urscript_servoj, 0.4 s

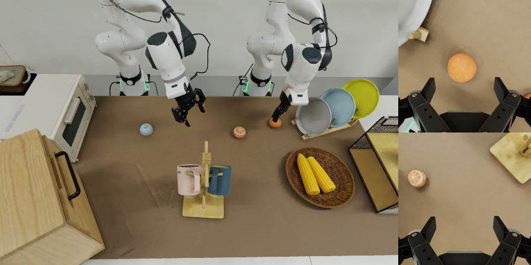R joints 19 -3 14 -126 20 144 -25, 490 -15 179, 21 36 -91, 72 -68 -11, 87. L joints -7 -21 3 -151 0 128 -47, 391 381 80, -2 -1 -100, 72 -69 -1, 88. Camera 1072 -31 892, -59 3 -81, 2 100 2
servoj([0.3344, -0.0440, 0.2425, -2.1917, 0.3472, 2.5091, -0.4316]) # right
rq_move(1) # right
servoj([-0.1141, -0.3730, 0.0519, -2.6289, 0.0039, 2.2307, -0.8191]) # left
rq_move(0) # left

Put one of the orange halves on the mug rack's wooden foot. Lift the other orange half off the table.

servoj([0.3828, 0.0269, 0.2889, -2.2142, 0.4409, 2.6769, -0.5753]) # right
servoj([-0.1046, -0.4033, 0.0418, -2.6707, 0.0166, 2.2639, -0.8632]) # left
